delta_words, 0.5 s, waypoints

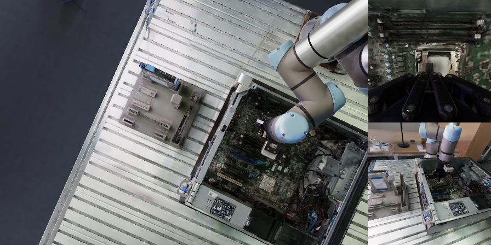R 272 1443 38, 0 100 0, 91 0 -42, 0. Camera 1494, 0 100 4, 100 0 0

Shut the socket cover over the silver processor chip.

R down 3
